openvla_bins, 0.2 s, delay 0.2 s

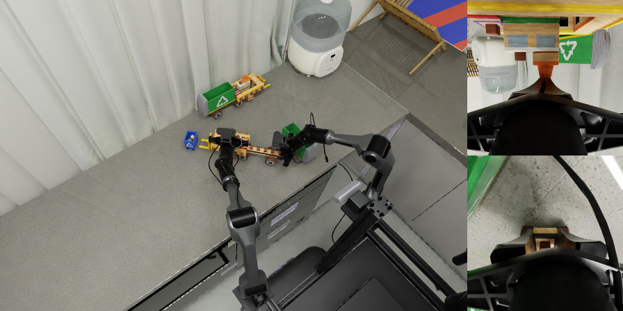R 212 -6 1466, -37 41 83, -22 83 -51, 31. L -15 -103 1396, 14 -68 72, -99 -13 8, 0. Camera 1302, 0 -52 -85

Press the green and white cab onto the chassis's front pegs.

128 128 128 128 128 128 0 131 135 139 126 130 129 0
